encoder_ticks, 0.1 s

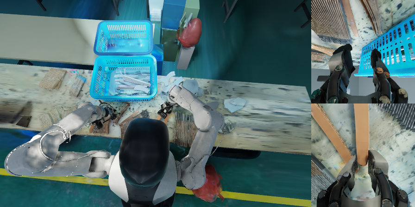R joints 42 -79 -63 -82 -70 -47 -53, 378 -86 62, -38 31 -87, 58 81 4, 19. L joints 83 62 -75 -133 158 27 10, 323 259 151, 27 -32 -91, 77 64 0, 33. Camera 77 -45 1072, 35 2 -94, 8 -100 1
2529,1152,1336,1114,1251,1509,1447,19,2989,2758,1191,539,3843,2351,2167,33

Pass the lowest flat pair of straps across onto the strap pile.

2487,1115,1322,1204,1088,1573,1290,3,2989,2758,1192,539,3843,2351,2167,34
